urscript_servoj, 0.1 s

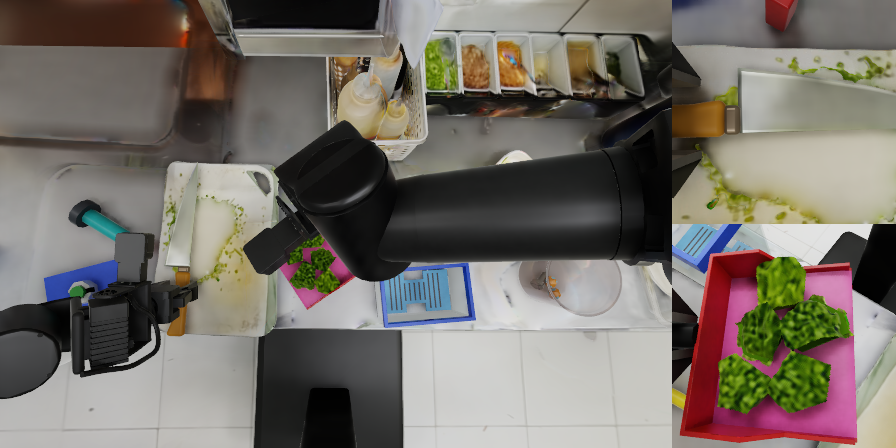R joints -103 -14 117 -108 -32 49 67, 351 -33 148, -17 -19 -97, 78 57 -25, 18. L joints -50 85 -92 -130 115 25 51, 255 301 29, 20 0 -98, -3 -100 0, 49. Camera 293 -6 707, 14 -1 -99, 0 -100 1
servoj([-1.7903, -0.2417, 2.0505, -1.8859, -0.5545, 0.8496, 1.1625]) # right
rq_move(211) # right
servoj([-0.8661, 1.4782, -1.6032, -2.2770, 2.0030, 0.4291, 0.8921]) # left
rq_move(138) # left

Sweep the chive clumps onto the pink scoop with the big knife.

servoj([-1.8213, -0.2663, 2.0617, -1.9044, -0.4798, 0.7766, 1.2211]) # right
rq_move(255) # right
rq_move(135) # left
